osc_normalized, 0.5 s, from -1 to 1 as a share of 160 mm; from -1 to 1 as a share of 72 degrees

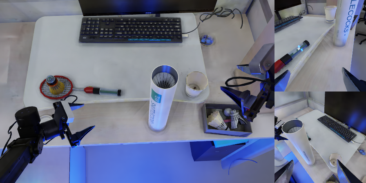R 270 -224 419, 60 65 -47, 73 -68 -2, 70. L 308 169 118, 43 -86 -28, -90 -45 -1, 87. Camera 14 5 909, 43 -2 -90, -5 -100 -1

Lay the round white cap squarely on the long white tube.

[-0.005, 0.005, -0.002, 0.005, 0.002, 0.004, -0.61, -0.044, 0.818, -0.322, 0.102, 0.078, 0.156, -1.00]
